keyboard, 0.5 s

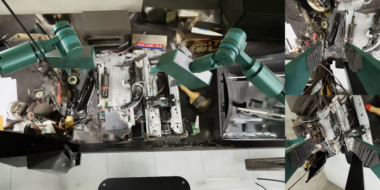R 71 1024 442, -50 85 17, 79 53 -30, 80. L -240 1077 486, -5 100 1, 100 5 1, 44. Camera 1331, 0 94 34, 100 0 0

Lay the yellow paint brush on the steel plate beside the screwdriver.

R> r1 w1 L> a16 r17 w6 k3
